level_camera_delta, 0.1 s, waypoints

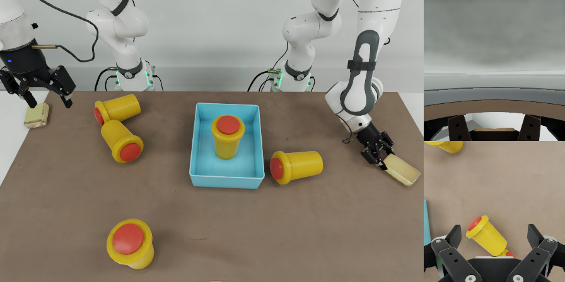R -383 497 465, 6 99 -14, -100 7 6, 88. L 660 853 532, 60 43 -67, 75 0 66, 67. Camera 868, 1 81 59, 100 -1 0

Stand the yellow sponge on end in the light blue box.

L500470500500500501460
